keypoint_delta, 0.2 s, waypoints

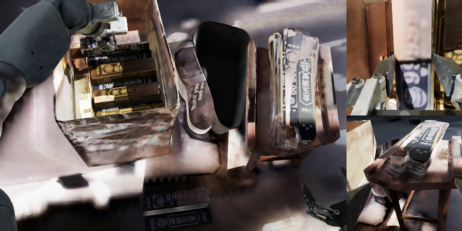R 340 833 215, -29 26 92, 95 2 30, 101. L -173 921 642, 21 92 34, 13 32 -94, 45. Camera 1215, 0 92 40, 100 0 0

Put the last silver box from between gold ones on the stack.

L514395450501497504503501496
